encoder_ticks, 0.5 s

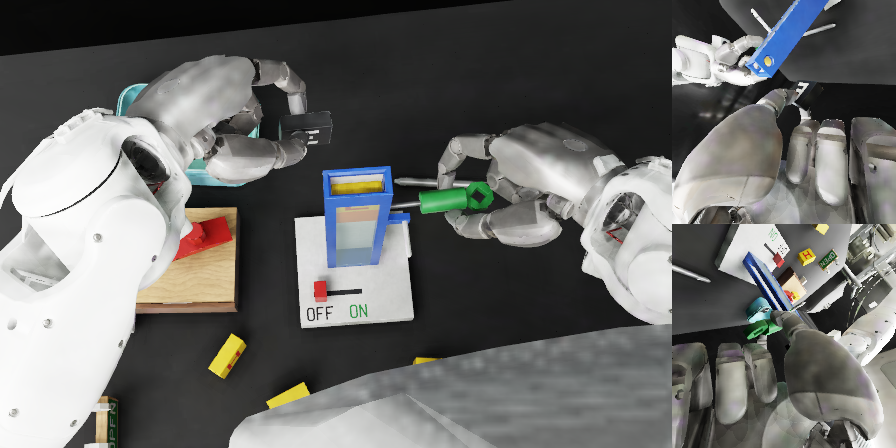R joints 95 -58 -30 110 -74 -25 -15, 414 -95 184, 5 61 -79, -100 8 0, 16, tips -42 -84 194, -42 -109 196, -24 -79 96, -4 -83 91, 16 -88 80. L joints 41 -32 56 100 -102 27 -18, 485 35 259, 1 -66 -75, 100 3 -1, 13, tips -41 83 193, -41 105 194, -25 76 99, -5 79 94, 14 82 84. Camera 191 54 871, 31 -5 -95, -17 -99 0
3125,1384,1703,3297,1207,1763,1877,16,-42,-84,194,-42,-109,196,-24,-79,96,-4,-83,91,16,-88,80,2509,1685,2687,3183,890,2357,1848,13,-41,83,193,-41,105,194,-25,76,99,-5,79,94,14,82,84

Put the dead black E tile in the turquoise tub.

3125,1384,1703,3297,1207,1763,1877,10,-42,-83,194,-42,-109,196,-24,-79,96,-4,-83,91,16,-88,80,2599,1734,2648,2872,731,2305,1914,9,-41,83,193,-41,105,194,-25,76,99,-5,79,94,14,82,84
